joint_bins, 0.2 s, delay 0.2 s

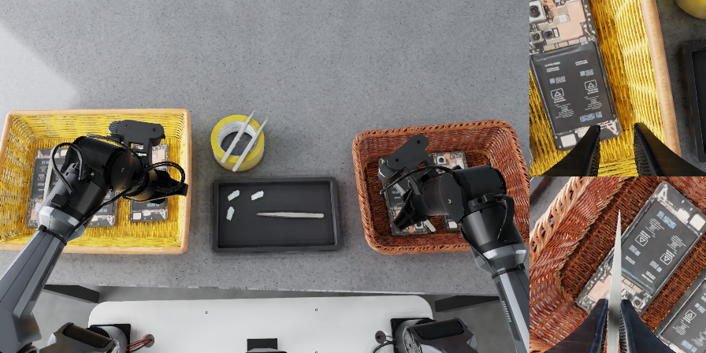R joints 8 69 -55 -2 68 -31, 232 -268 111, 23 3 -97, 61 -79 12, 8. L joints -21 83 -65 -2 67 -11, 264 183 109, 18 -8 -98, -19 -98 4, 24. Camera -1 4 861, 35 -2 -94, -2 -100 1

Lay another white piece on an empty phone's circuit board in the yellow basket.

114 132 125 128 127 130 4 116 133 123 127 128 120 63
